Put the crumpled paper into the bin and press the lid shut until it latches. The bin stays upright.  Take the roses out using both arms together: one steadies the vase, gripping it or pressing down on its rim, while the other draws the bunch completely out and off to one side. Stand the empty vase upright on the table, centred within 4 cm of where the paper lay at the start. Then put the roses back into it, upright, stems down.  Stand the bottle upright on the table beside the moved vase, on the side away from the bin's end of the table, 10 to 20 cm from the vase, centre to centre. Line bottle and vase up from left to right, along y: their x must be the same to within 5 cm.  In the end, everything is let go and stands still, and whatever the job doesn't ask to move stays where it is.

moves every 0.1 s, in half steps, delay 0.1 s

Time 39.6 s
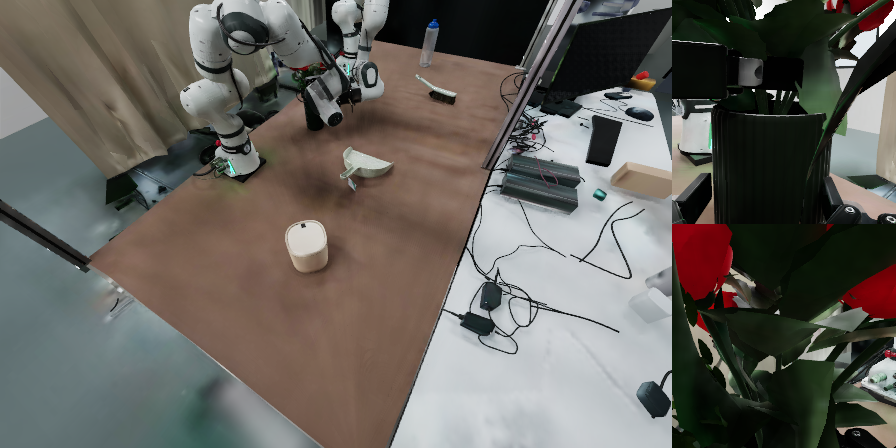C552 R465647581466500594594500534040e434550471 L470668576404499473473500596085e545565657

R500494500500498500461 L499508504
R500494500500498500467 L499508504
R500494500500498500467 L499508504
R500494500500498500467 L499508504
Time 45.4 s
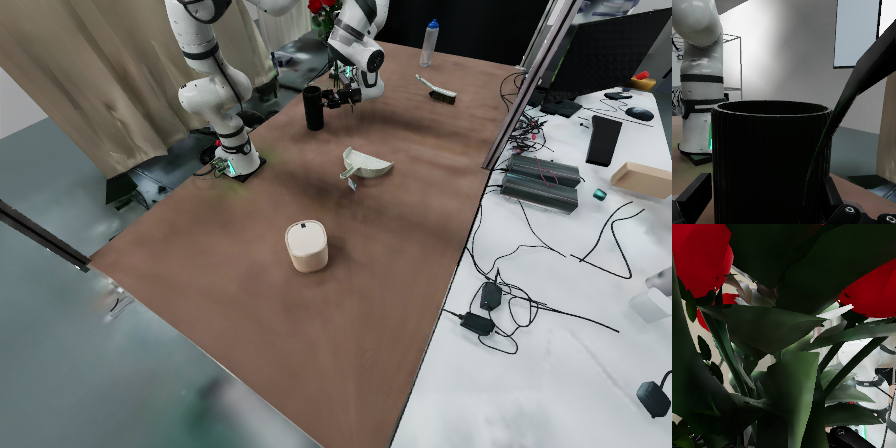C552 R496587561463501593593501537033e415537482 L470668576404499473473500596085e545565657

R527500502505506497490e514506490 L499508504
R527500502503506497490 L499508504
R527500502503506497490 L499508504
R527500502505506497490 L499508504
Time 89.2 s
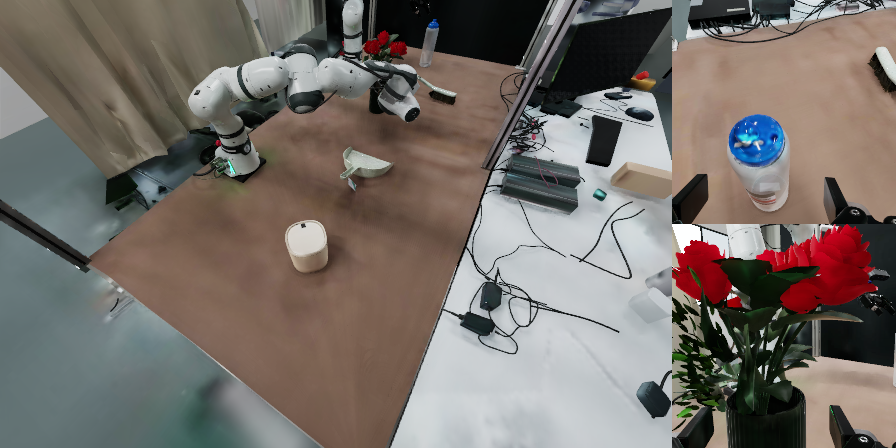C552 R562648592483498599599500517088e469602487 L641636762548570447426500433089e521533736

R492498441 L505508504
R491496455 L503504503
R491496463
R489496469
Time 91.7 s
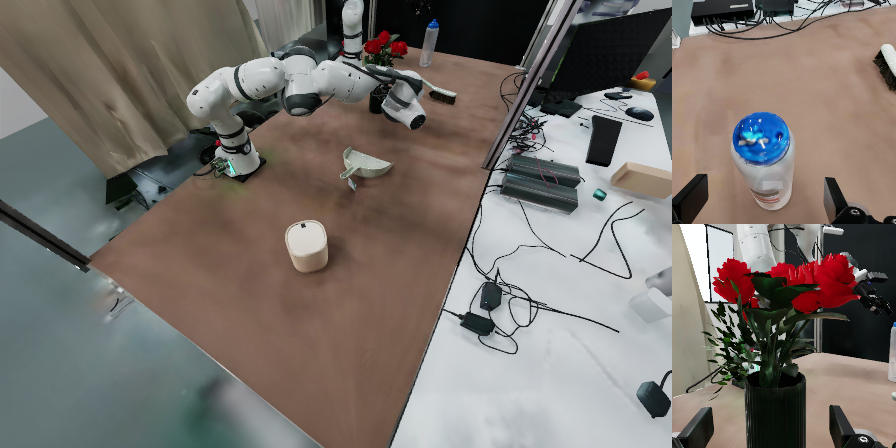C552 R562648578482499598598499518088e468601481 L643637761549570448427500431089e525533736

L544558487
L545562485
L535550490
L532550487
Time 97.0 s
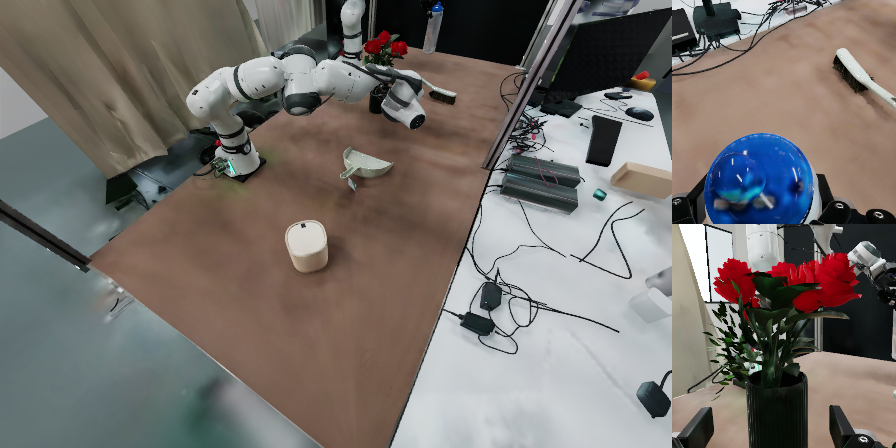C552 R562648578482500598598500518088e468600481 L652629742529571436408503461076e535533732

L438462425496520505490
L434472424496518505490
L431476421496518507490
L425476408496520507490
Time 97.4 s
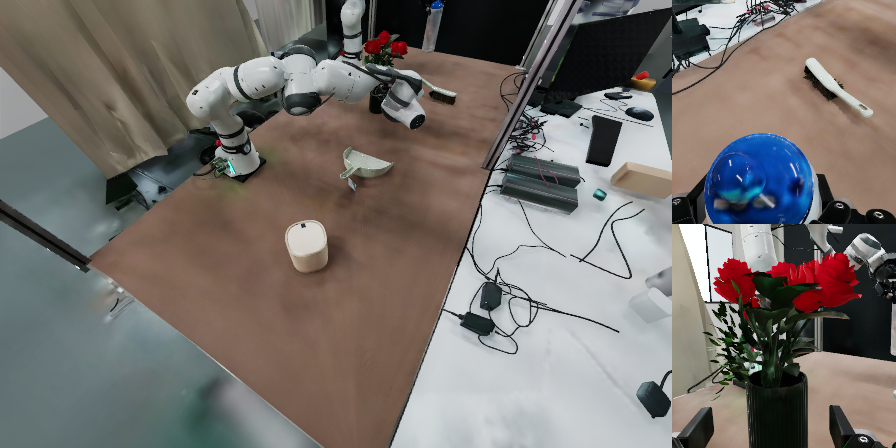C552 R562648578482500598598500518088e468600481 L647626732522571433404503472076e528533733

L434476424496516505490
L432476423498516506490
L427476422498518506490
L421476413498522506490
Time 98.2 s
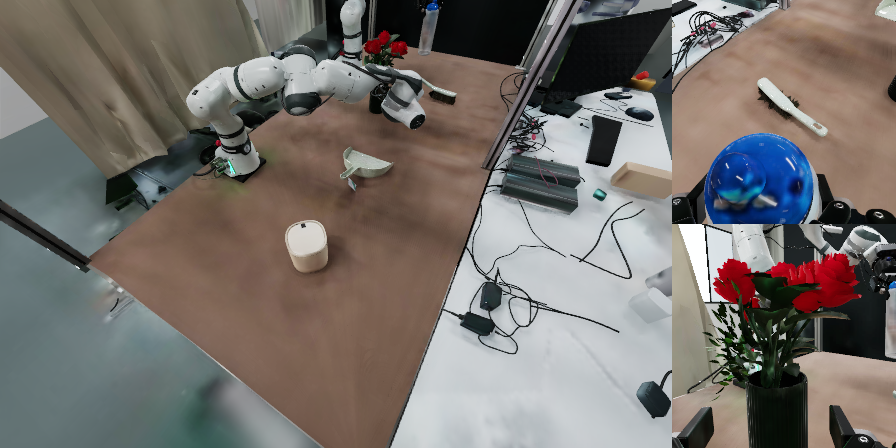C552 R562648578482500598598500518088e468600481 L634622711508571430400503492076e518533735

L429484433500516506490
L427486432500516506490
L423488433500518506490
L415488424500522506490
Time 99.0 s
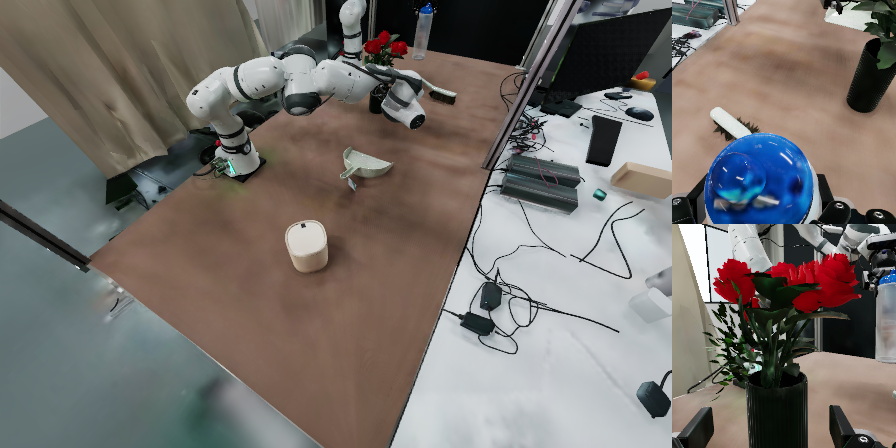C552 R562648578482500598598500518088e468600481 L620621691493570429401502512076e511534736

L424494442503518505490
L424496444503518505490
L420498443503518505490
L412498434503522505490
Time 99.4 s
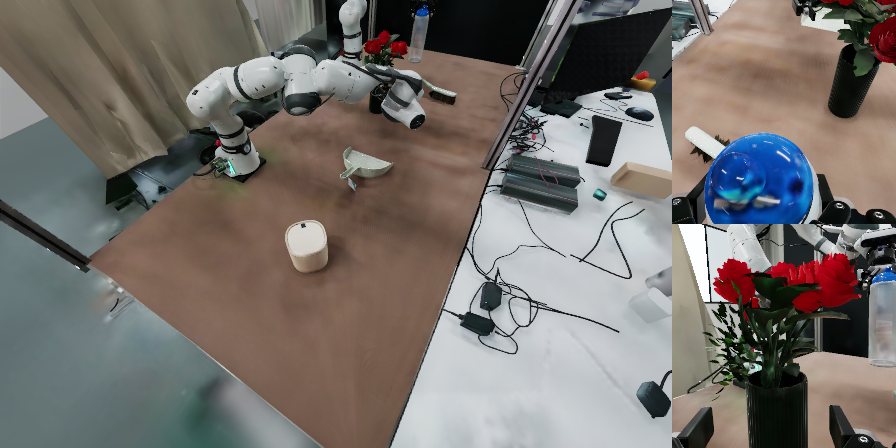C552 R562648578482500598598500518088e468600481 L613621682486570430402502522076e508535737

L424496448503516503490
L423498446503516503490
L419498444501518504490
L411500436501520504490
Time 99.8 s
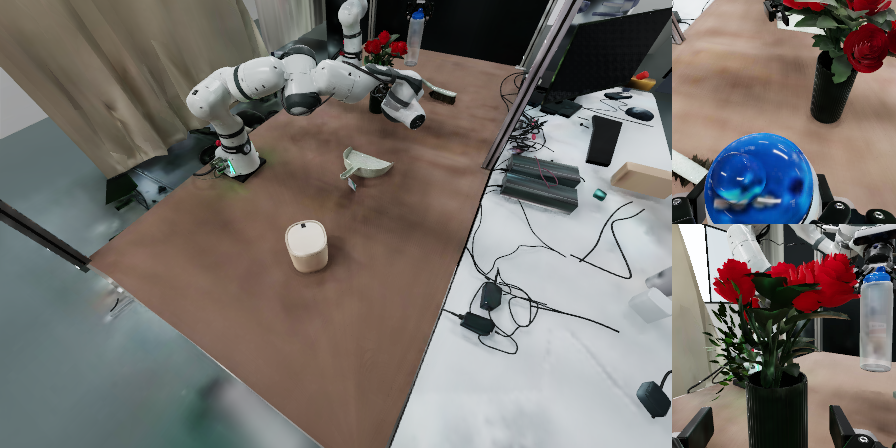C552 R562648578482500598598500518088e468600481 L605622673479571433405502532076e506535738

L425498446501516504490
L424498444501516504490
L420498441501518504490
L412500434499520504490
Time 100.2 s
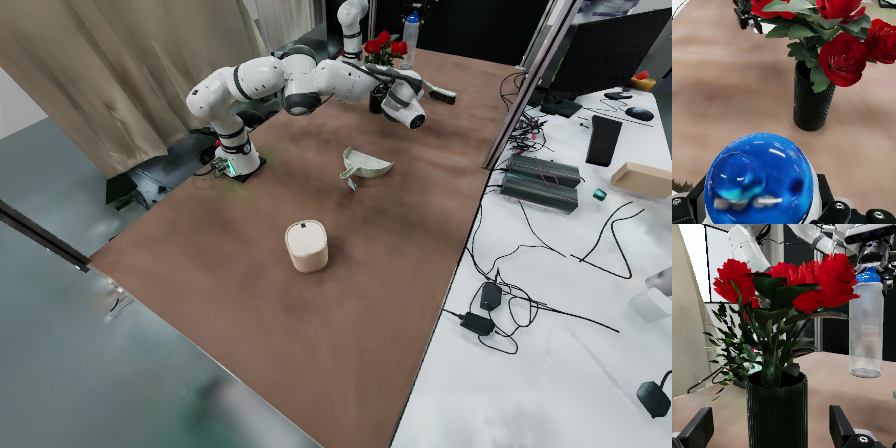C552 R562648578482500598598500518088e468600481 L596623665471571436409501542076e505536739

L427498447499516504490
L424500448499516502490
L425502446499516502490
L417502438499520502490
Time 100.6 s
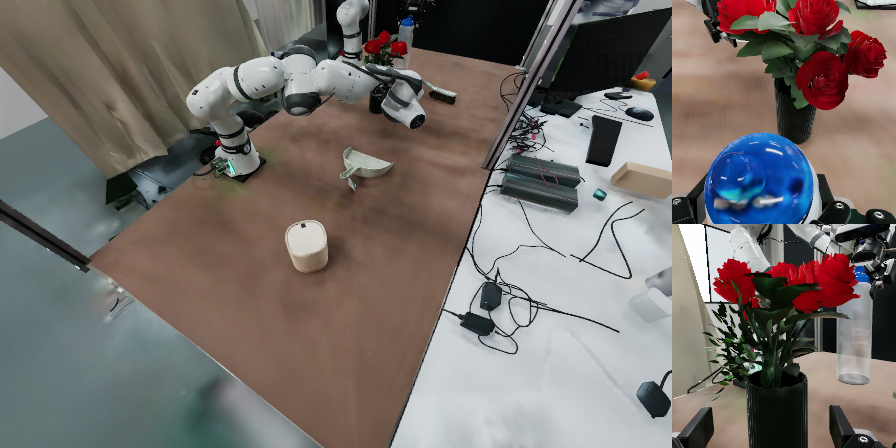C552 R562648578482500598598500518088e468600481 L588624656465571439414500551076e505536739

L432502451500516500490
L434516451500516500490
L438530453500516500490
L439538453500516500490
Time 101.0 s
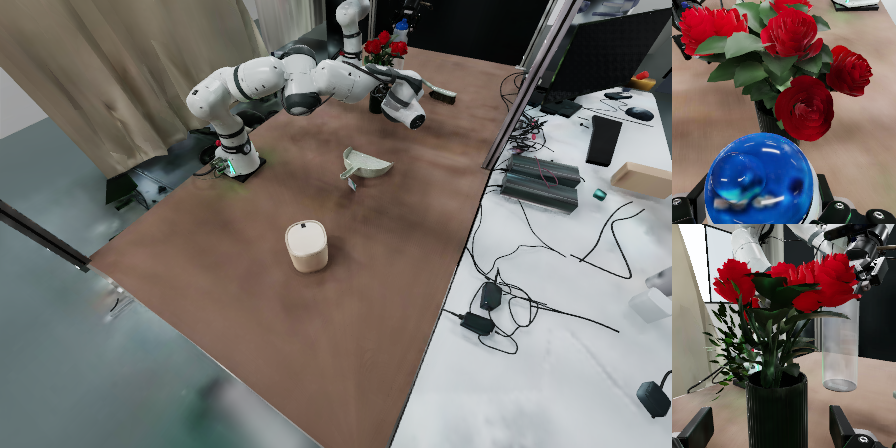C552 R562648578482500598598500518088e468600481 L579625648459571443419500558076e507536739

L449560463500514500490
L461578473500512500490
L473568485500508500490
L483574494
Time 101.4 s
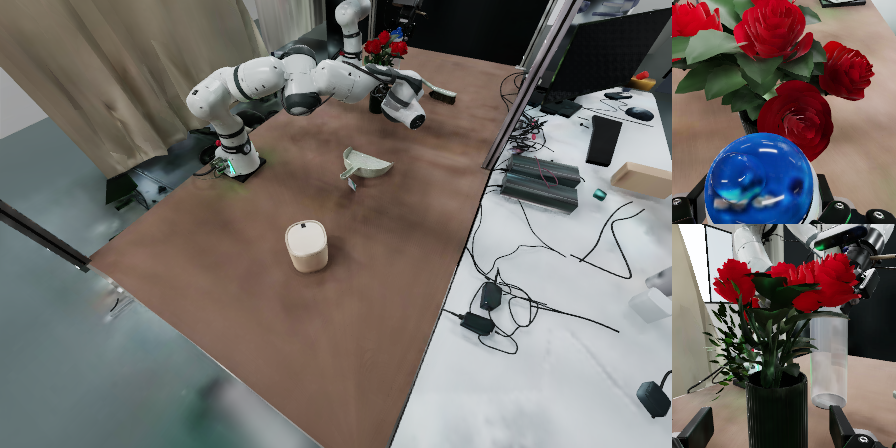C552 R562648578482500598598500518088e468600481 L573635643455571446423500564076e511534737

L489572501
L491564501
L491560503
L491552501
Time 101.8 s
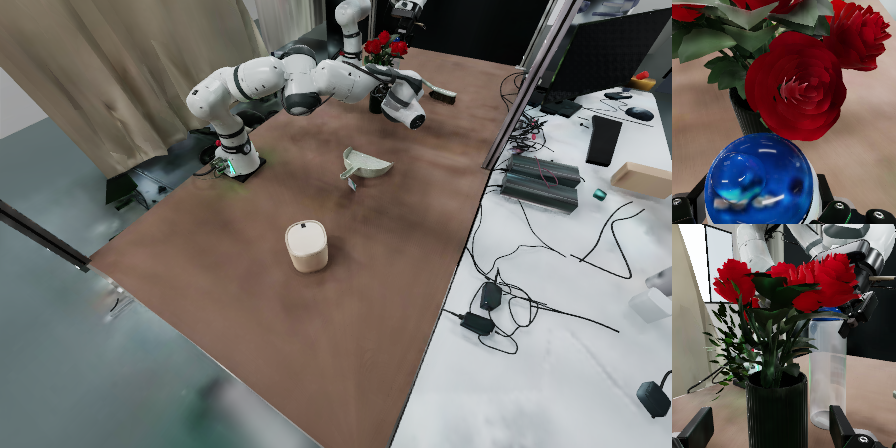C552 R562648578482500598598500518088e468600481 L573645643455571446423500564076e516533733

L493544502
L491534501
L491528501
L491522501
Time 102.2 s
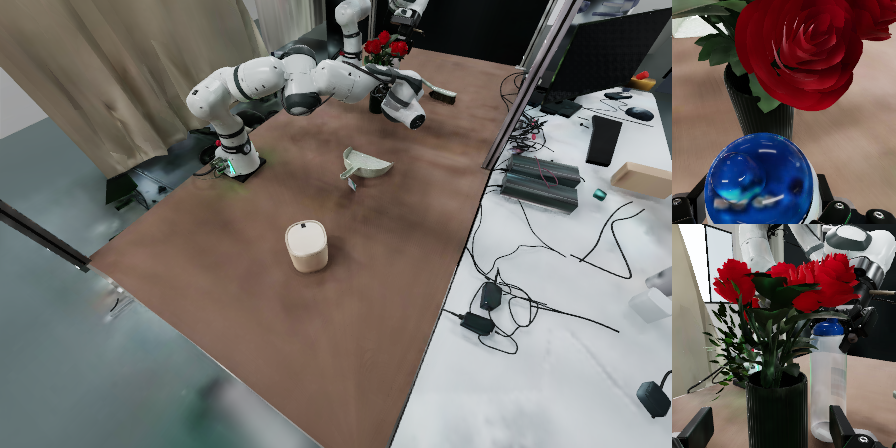C552 R562648578482500598598500518088e468600481 L574651644454571446424500564076e520532729

L491518501
L491516501
L491516501
L491518501
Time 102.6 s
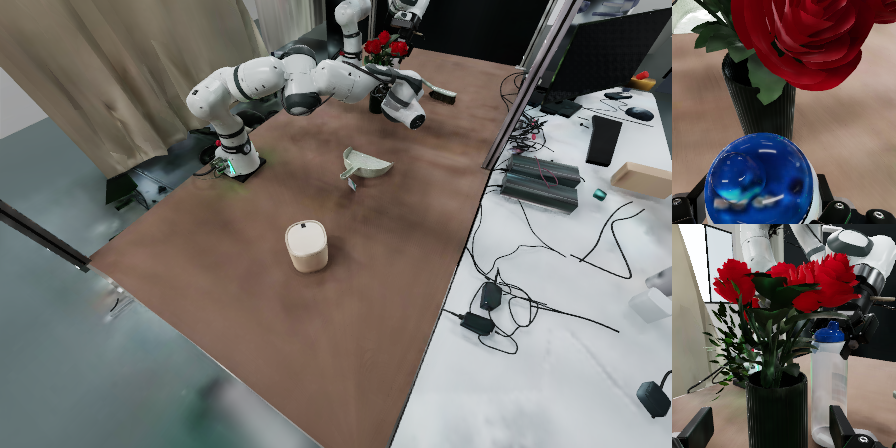C552 R562648578482500598598500518088e468600481 L574654644454571446424500564076e523532728

L489512501
L489506501
L487504500
L487504500
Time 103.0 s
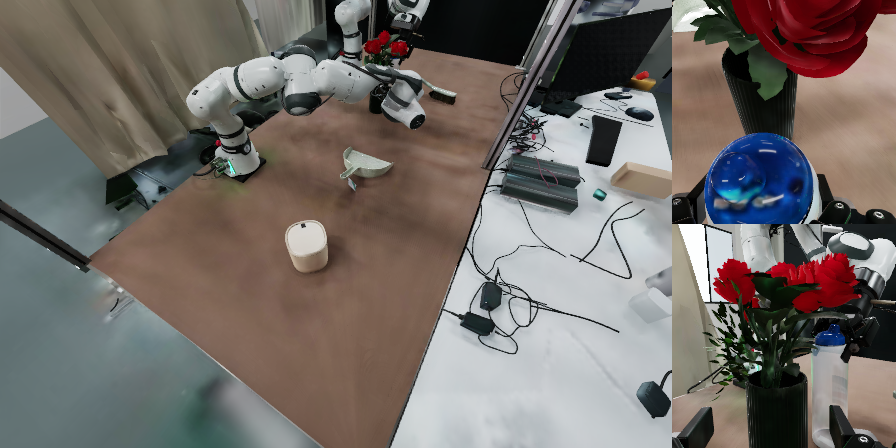C552 R562648578482500598598500518088e468600481 L575655644454571446423500564076e524532727

L487504500
L487504500
L487504500
L487504500
L487504500500500500514
L487504500500500500513
L487504500500500500513
L487504500500500500508
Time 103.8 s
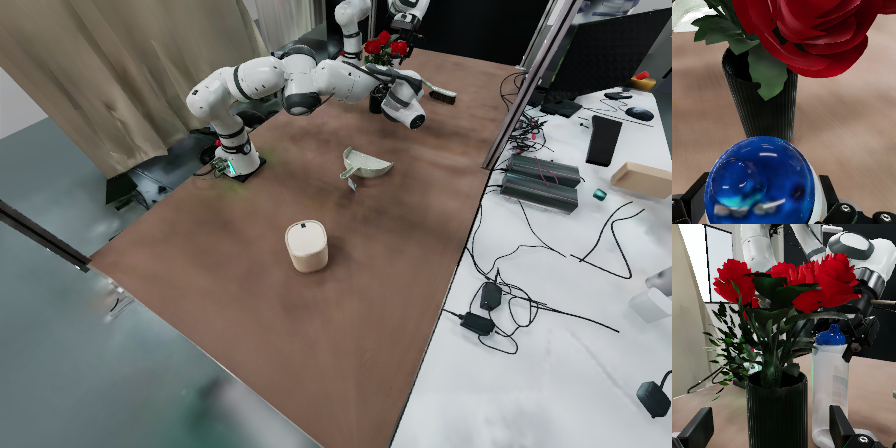C552 R562648578482500598598500518088e468600481 L575655644454571446423500564089e524532727

L487502500
L489500501
L491498501
L493496502
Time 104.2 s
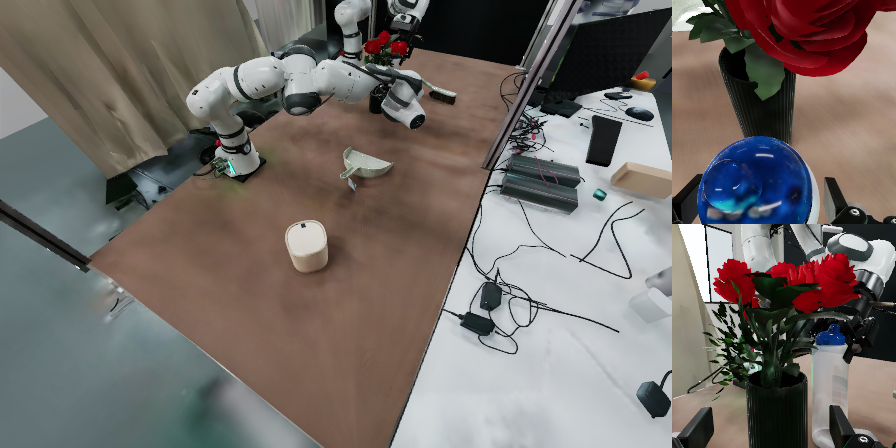C552 R562648578482500598598500518088e468600481 L574656644454571446424499564089e524532727

L495496503
L495496503
L495496503
L495496503
L494496500
L508476515
L522456530
L542428551
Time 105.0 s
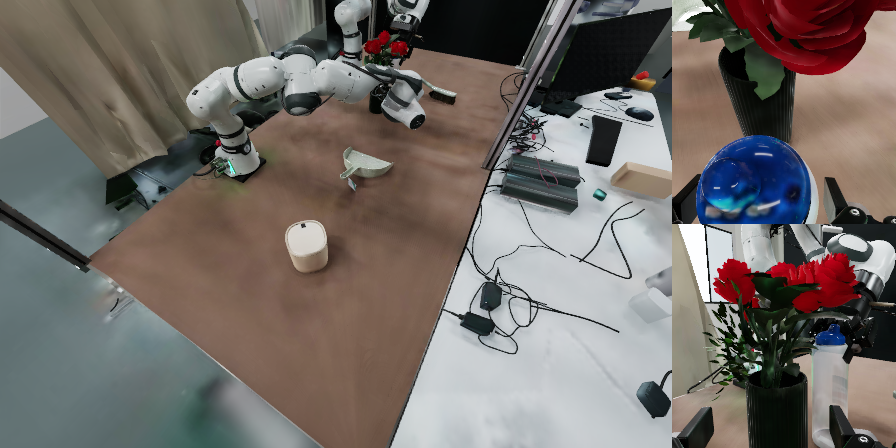C552 R562648578482500598598500518088e468600481 L575655645455571446423500564089e523532728

L556404568
L565388578
L568384583
L558400573505498504500
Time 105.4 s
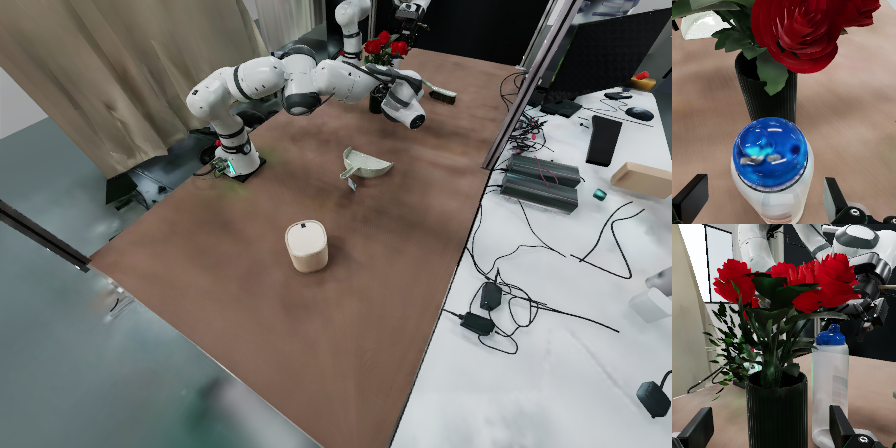C552 R562648578482500598598500518088e468600481 L583642654456570444424503564089e519533733

L547418563507500504500
L528448545509500505500
L514470530509500505500
L502486520509500505500
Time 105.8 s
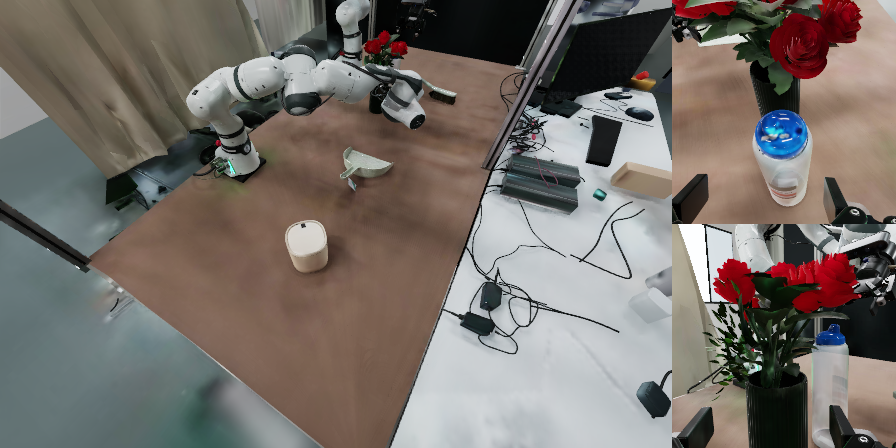C552 R562648578482500598598500518088e468600481 L590633660456570443423505564089e516533735

L499492516509500505500
L499492516509500505500
L499492516509500505500
L499492516509500505500
L499492516509500505500
L500492515507500504500
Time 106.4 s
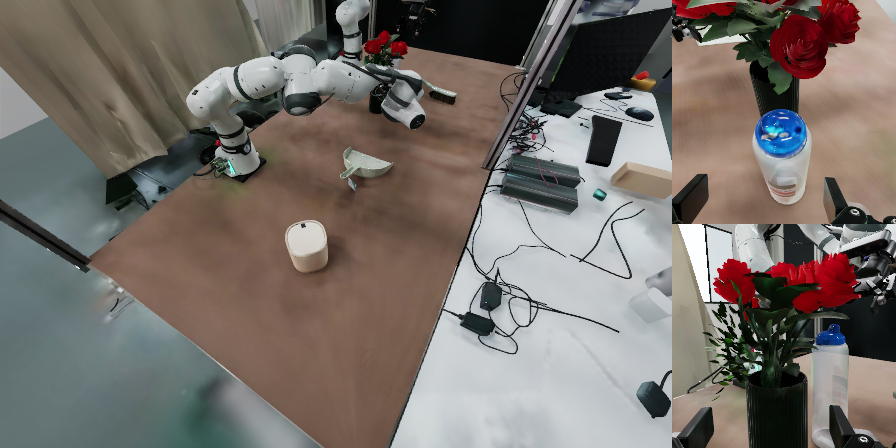C552 R562648578482500598598500518088e468600481 L589633660456570444423503564089e516533735

L501494511505500504500
L501496504
hold
hold
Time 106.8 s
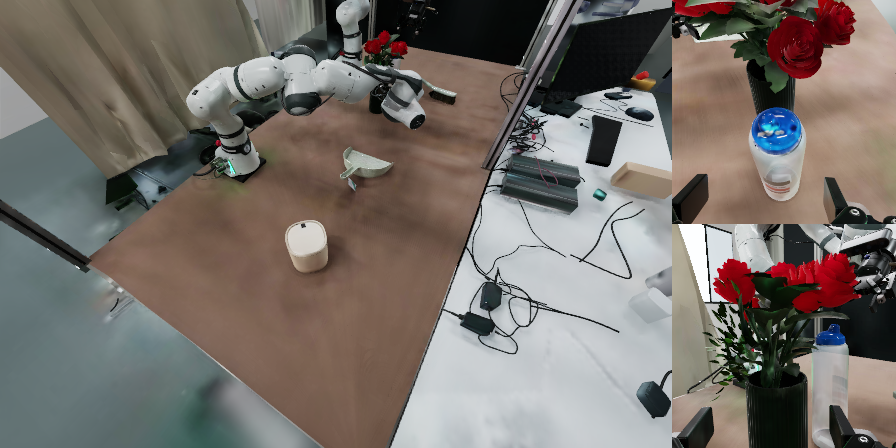C552 R562648578482500598598500518088e468600481 L589632661455570445423501564089e516533735

hold
hold
hold
hold
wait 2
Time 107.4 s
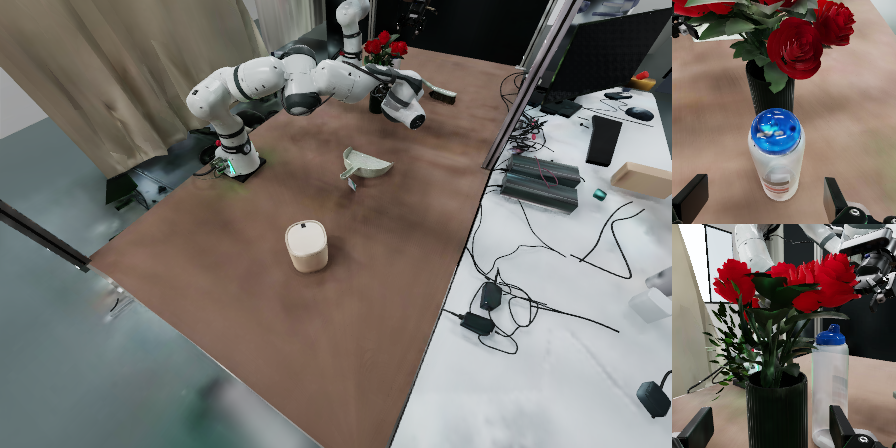C552 R562648578482500598598500518088e468600481 L589632661455571446423500564089e516533735

hold
hold
hold
hold
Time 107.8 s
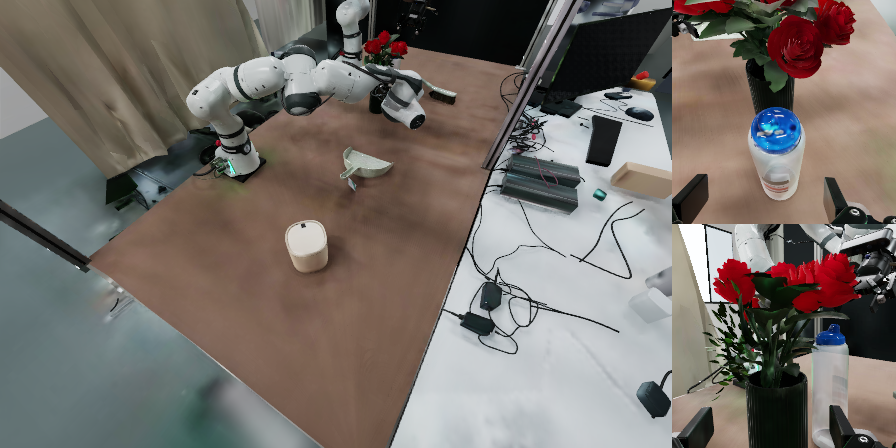C552 R562648578482500598598500518088e468600481 L589632662454571446423500564089e517533735

hold
hold
hold
hold
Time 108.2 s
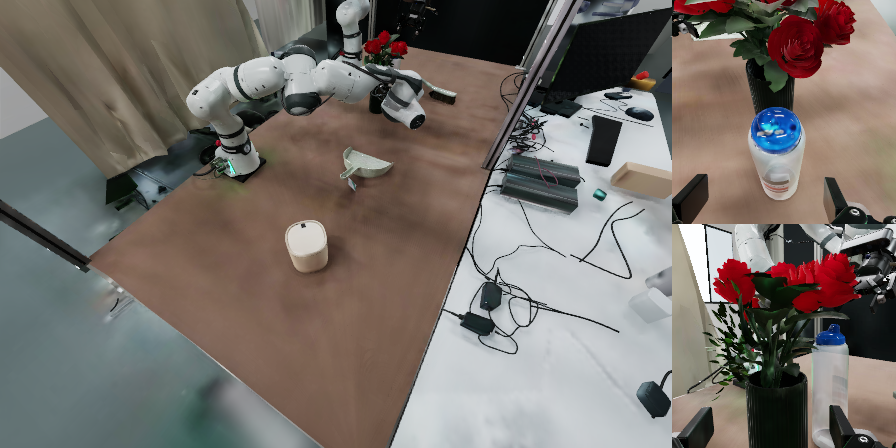C552 R562648578482500598598500518088e468600481 L589632662454571446423500564089e517533734

done
